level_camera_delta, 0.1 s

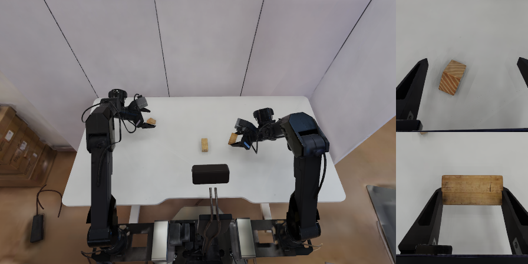R 173 857 535, -66 71 26, 35 -1 94, 59. L -228 857 653, 70 65 28, 38 0 -93, 96. Camera 919, 0 83 56, 100 0 0

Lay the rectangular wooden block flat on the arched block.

R468500499499481500459 L500500500500500500501
